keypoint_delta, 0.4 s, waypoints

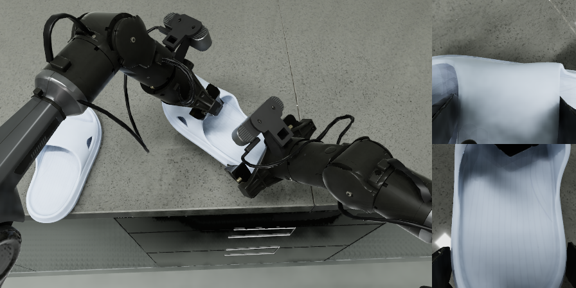R 56 542 259, -50 73 46, 68 1 73, 88. L -25 514 344, 45 86 23, 73 -20 -65, 67. Camera 633, 0 89 45, 100 0 0

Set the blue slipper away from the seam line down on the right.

R501500501528500531472499471 L500500500524495479476507522
